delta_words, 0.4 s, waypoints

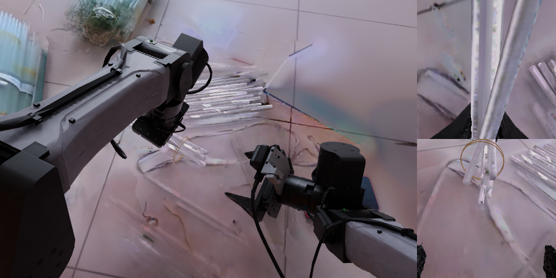R 79 524 162, -79 45 41, 46 0 89, 93. L -96 525 259, -22 97 11, 49 1 87, 14. Camera 581, 2 91 42, 100 -2 0

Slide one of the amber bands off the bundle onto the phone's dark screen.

R left 24 up 7 away 8 tipaway 3 tipleft 7 open 1 L tipaway 0 close 2
